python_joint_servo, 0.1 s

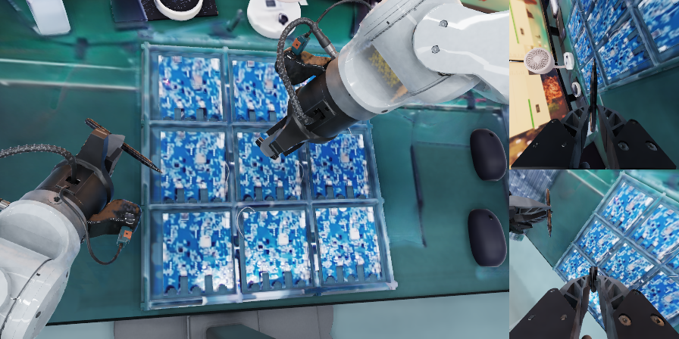R joints 22 -63 -23 -105 161 49 -34, 337 47 200, -8 33 -94, 63 -72 -31, 11. L joints 147 -35 -127 -138 34 -4 -36, 354 256 152, 72 -32 -62, -54 30 -79, 10. Camera 158 199 717, 27 -22 -94, -6 -97 22
right.servo_j([0.389, -1.098, -0.394, -1.835, 2.808, 0.856, -0.597])
right.gripper.move(0.011)
left.servo_j([2.563, -0.615, -2.219, -2.411, 0.592, -0.078, -0.624])
left.gripper.move(0.010)

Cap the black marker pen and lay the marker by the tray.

right.servo_j([0.377, -1.115, -0.386, -1.795, 2.809, 0.874, -0.574])
right.gripper.move(0.000)
left.servo_j([2.497, -0.601, -2.120, -2.376, 0.617, -0.092, -0.485])
left.gripper.move(0.000)
